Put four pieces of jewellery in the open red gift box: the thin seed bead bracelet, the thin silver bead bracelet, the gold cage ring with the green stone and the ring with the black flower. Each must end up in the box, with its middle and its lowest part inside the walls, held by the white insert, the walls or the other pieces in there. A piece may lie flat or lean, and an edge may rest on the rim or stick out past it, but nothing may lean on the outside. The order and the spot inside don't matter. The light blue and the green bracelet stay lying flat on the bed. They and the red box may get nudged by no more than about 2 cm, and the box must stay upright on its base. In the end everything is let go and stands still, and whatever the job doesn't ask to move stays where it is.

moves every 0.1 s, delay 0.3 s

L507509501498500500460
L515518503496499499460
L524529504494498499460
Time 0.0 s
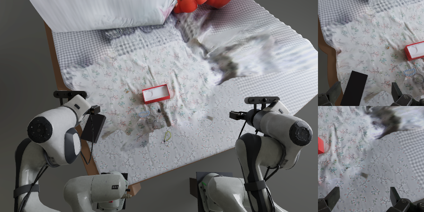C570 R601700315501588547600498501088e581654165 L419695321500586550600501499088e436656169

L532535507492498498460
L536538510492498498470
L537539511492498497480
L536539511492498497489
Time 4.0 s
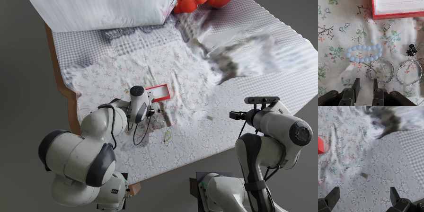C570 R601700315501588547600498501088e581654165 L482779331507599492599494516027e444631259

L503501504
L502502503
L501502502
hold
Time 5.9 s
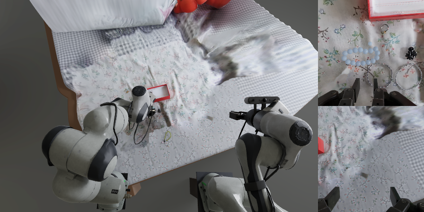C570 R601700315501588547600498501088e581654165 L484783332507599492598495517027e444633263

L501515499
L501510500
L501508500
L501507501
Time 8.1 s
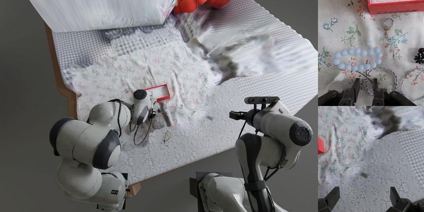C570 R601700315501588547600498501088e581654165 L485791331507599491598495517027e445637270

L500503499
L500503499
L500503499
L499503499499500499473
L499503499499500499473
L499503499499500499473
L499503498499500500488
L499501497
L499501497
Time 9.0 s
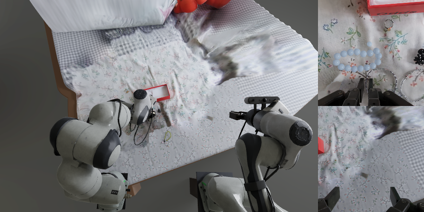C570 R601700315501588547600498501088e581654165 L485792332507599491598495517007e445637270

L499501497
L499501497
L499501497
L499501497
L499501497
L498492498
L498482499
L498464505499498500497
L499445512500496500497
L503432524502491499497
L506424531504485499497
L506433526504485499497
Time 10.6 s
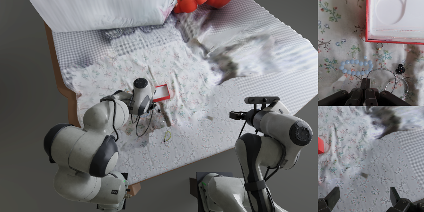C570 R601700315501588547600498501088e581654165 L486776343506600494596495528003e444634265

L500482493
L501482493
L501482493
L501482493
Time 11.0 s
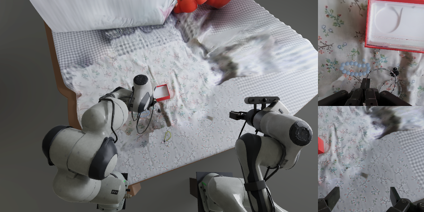C570 R601700315501588547600498501088e581654165 L487772345507600496595495532003e444633263

L500483495
L500488496
L499494496
L499499497
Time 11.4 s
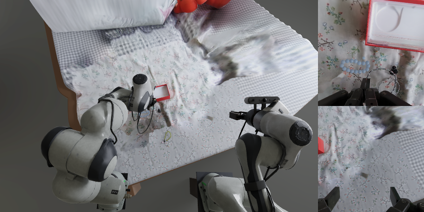C570 R601700315501588547600498501088e581654165 L487769344508600495593494535003e444632261

L499503498
L500504501
L500503503
L501502504
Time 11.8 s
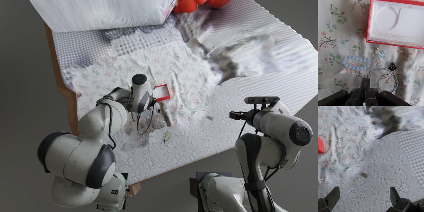C570 R601700315501588547600498501088e581654165 L487767343508600496594494534003e444631258

L501502504
L502502504
L502502503
L502502503
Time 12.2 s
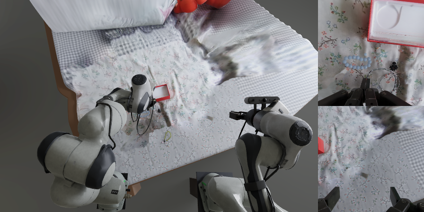C570 R601700315501588547600498501088e581654165 L487767342508600495594494534003e443631258

L502502502
L502502502
L501502502
L502502515500496500497
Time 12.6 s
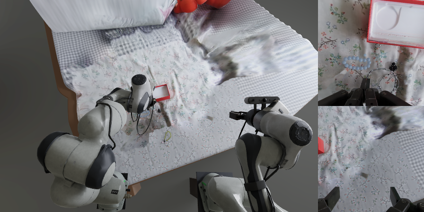C570 R601700315501588547600498501088e581654165 L487767343508600496594494534003e443631258

L503502527501492501497
L503502541502487501497
L503502550503484502497
L501503555504483503497
L500510556504483503497
L500515553504484504497
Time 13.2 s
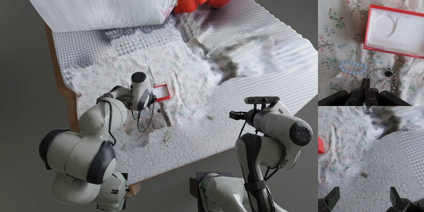C570 R601700315501588547600498501088e581654165 L488767349510599498591492541003e444632261

L500516542503487504497
L501521530502490504497
L501523520502493504497
L499522513502495504497
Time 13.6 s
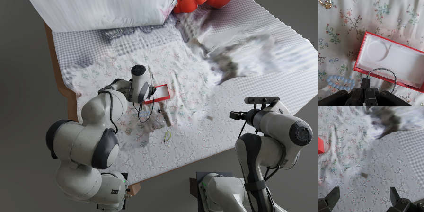C570 R601700315501588547600498501088e581654165 L488769363511599503583489555003e444637270

L498517510502497505497
L497514508502498505497
L498510507502499505497
L498509507502499504497
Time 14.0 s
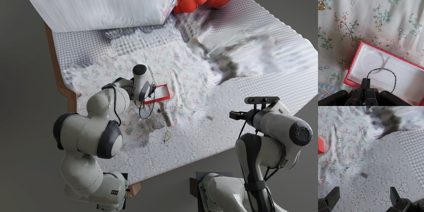C570 R601700315501588547600498501088e581654165 L489776368511599504579489561003e445641277

L498509506501499504497
L497508506501499504497
L497508506501499504497
L497509506502500504497
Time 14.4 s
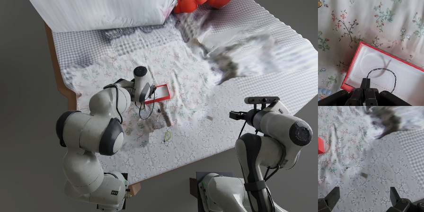C570 R601700315501588547600498501088e581654165 L489779369510599504578489561003e446643279

L497506506502500504497
L497504506502500504497
L497501505502500505497
L497500505502500505497
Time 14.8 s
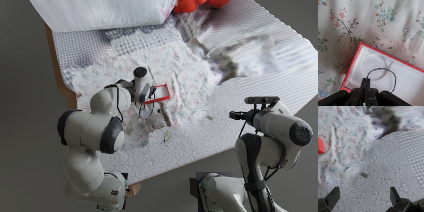C570 R601700315501588547600498501088e581654165 L489782369511599504578489561003e446644281

L497499505502500505497
L498499505501500504497
L498499504501499503497
L499500503
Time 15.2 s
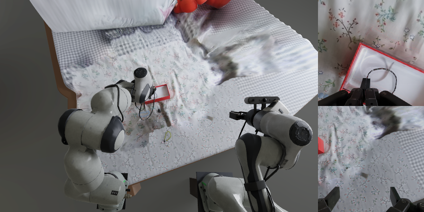C570 R601700315501588547600498501088e581654165 L489783369510599505578490561003e447644281

hold
hold
hold
hold
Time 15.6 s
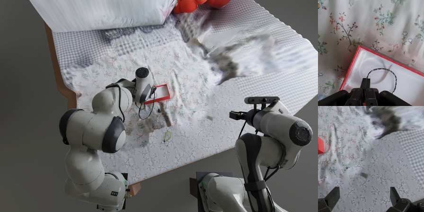C570 R601700315501588547600498501088e581654165 L488782370507600506578491562003e447644281

hold
hold
hold
L500499499500500500525
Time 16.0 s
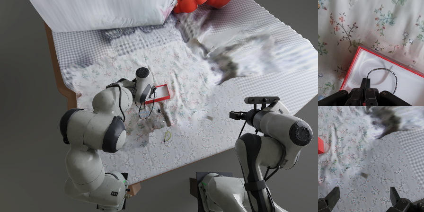C570 R601700315501588547600498501088e581654165 L488783370507600506578491562003e447644282

L500499499500500500525
L500499499500500500525
L500499499500500500513
hold
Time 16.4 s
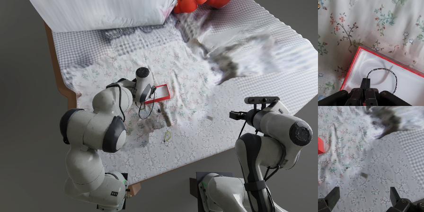C570 R601700315501588547600498501088e581654165 L488783370507600506578491562014e447644282

hold
hold
hold
hold
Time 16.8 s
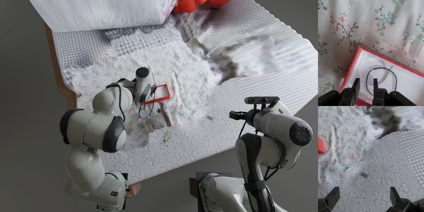C570 R601700315501588547600498501088e581654165 L488783370507600506578491562027e447644281

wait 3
L500488498
L501476496
L506463479499501501500
L512454463498501503500
L515463451497501503500
L514477443498502503500
L512491441498502503500
L504499455
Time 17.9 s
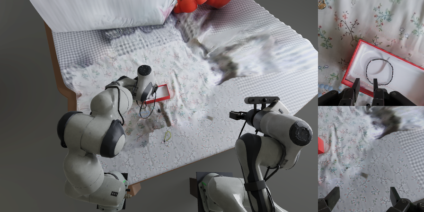C570 R601700315501588547600498501088e581654165 L492773365505600503579494561027e448640276

L503505458499501502500
L504507459499501502500
L505508461499501502500
L507508463
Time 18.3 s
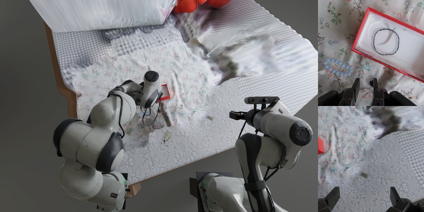C570 R601700315501588547600498501088e581654165 L496772352502600500580498560027e449636268

L507507467501501501500
L505506472501500501500
L502503478
L501502482
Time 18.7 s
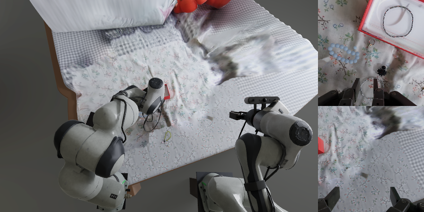C570 R601700315501588547600498501088e581654165 L499775342500600497580502560027e450635266

L500501485502501500500
L500501486
L500500487
L501500488
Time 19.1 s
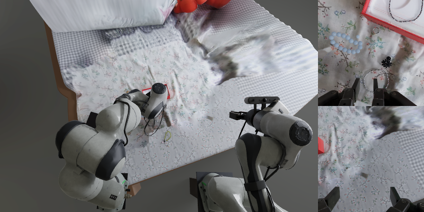C570 R601700315501588547600498501088e581654165 L501778336498600496580504559027e451635265

L500500488502500500500
L500500488
L500499489
L500498492
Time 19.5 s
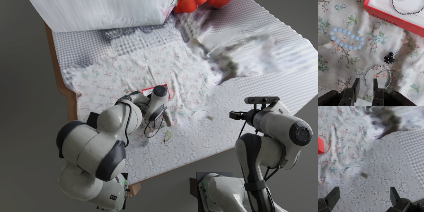C570 R601700315501588547600498501088e581654165 L502779333497600496581505559027e451635265

L499497494
L498496496
L497496496
L497496496
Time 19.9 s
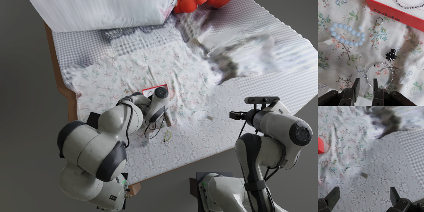C570 R601700315501588547600498501088e581654165 L502780331496600495580506559027e452635264

L497496496
L498497497
L499498498
hold
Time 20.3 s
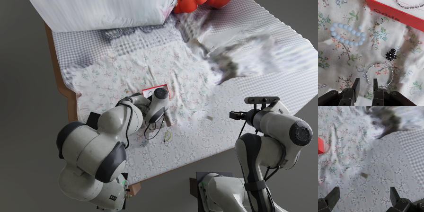C570 R601700315501588547600498501088e581654165 L502779331497600496580505559027e451635264

hold
L502501501
L502502501
L502502501
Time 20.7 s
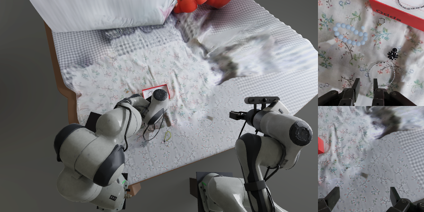C570 R601700315501588547600498501088e581654165 L501778330497600498581504559027e451634262

L502502501
L502502501
L501502501
L501502501
L501512501
L501520500500498499500
L501521500
L500525499
L499524499500498500500
L498521501
L498519501
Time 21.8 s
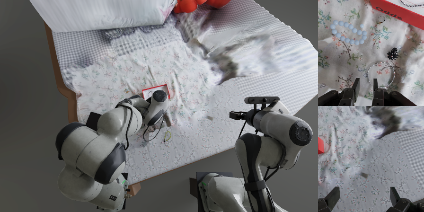C570 R601700315501588547600498501088e581654165 L502781330498600498580502560027e451635263

L497516501
L497512502
L497510502
L497510502
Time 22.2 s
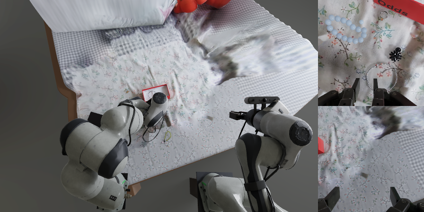C570 R601700315501588547600498501088e581654165 L502786329499600498579502562027e453636267

L497509502
L497509502
L497509502
L498509502
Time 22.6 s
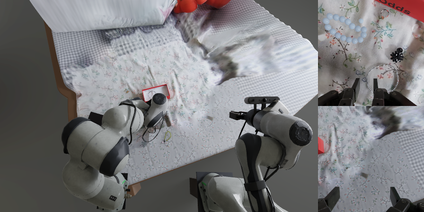C570 R601700315501588547600498501088e581654165 L502788329499600498579502562027e453637268

L498508502
L498508502
L497508502
L497507502
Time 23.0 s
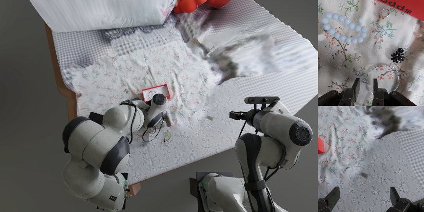C570 R601700315501588547600498501088e581654165 L502789329499600498579502562027e454638269

L497507502
L497506502
L497506502
L498505502
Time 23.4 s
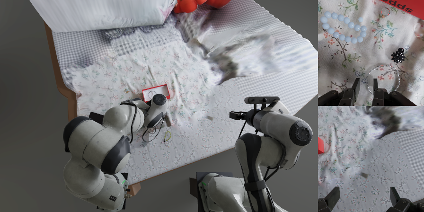C570 R601700315501588547600498501088e581654165 L502790329499600498579502562027e454638269

L499504502
L500502501
L500502500
L500502500
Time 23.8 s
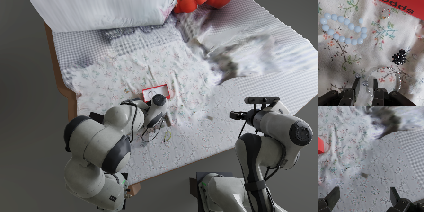C570 R601700315501588547600498501088e581654165 L502791329499600498579502562027e454638270

L500502500
L500502500
L500502500
L500502500
L500502500
L500502500
L500502500
L500502500500500501473
L500502500500500501473
L500502500499500500473
L500500500500500500488
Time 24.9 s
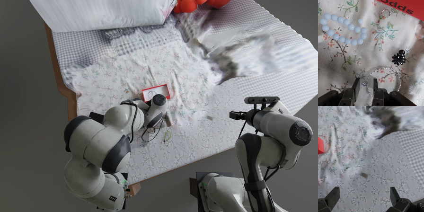C570 R601700315501588547600498501088e581654165 L502791330498600499579502562027e454638270

L500500500
hold
hold
L500492500
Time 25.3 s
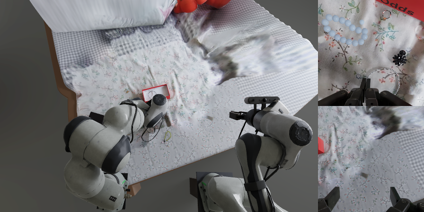C570 R601700315501588547600498501088e581654165 L501790329498600498579503562004e454638269

L500484500
L501466506
L501448511501501499497
L500436523502503498497
L499430530502506497497
L498440526501506496497
L498452519501505496497
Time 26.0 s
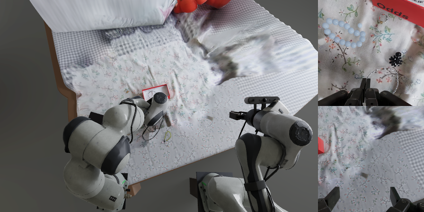C570 R601700315501588547600498501088e581654165 L502787332497600499579503562003e453637268

L499468507499503496497
L501479498498502497497
L502483493498502497497
L502484493498502497497
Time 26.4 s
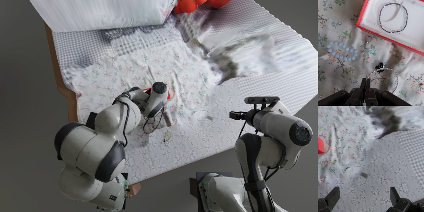C570 R601700315501588547600498501088e581654165 L501773342498600503581500558003e450634264

L503484493498502497497
L503484493498501497497
L502484494499501497497
L500486495
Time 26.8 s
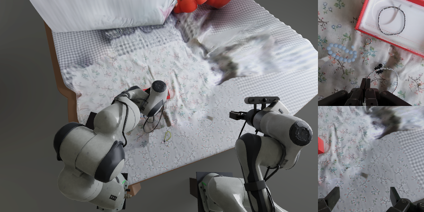C570 R601700315501588547600498501088e581654165 L501773343498600502582500558003e450634263

L499491496
L497497496
L497502496
L498505497
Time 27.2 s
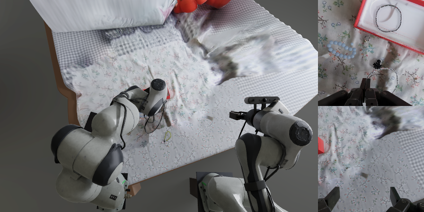C570 R601700315501588547600498501088e581654165 L502769342501600501582499557003e449633261

L499504499
L501502501
L502501503
L502501503
